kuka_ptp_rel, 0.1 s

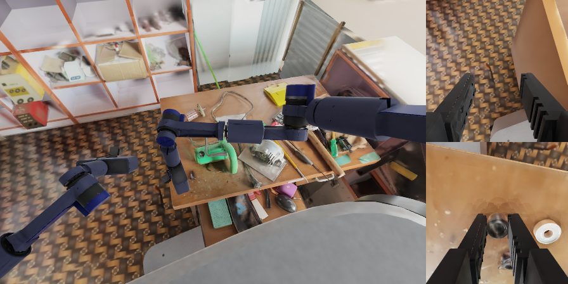R joints -39 94 16 -65 48 88 -27, 376 -30 32, -1 0 -100, 100 2 -1, 14. L joints 51 80 -24 -94 -13 78 -50, 493 138 112, 54 -18 -82, -31 -95 0, 31. Base. Head -22 56. Camera 44 -29 765, 52 -21 -83, -38 -93 0

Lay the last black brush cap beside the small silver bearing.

R: PTP_REL {A1 -0.08, A2 0.17, A3 0.00, A4 0.69, A5 -0.23, A6 -0.58, A7 -0.36}
R: GRIP(0.0)
L: GRIP(30.9)
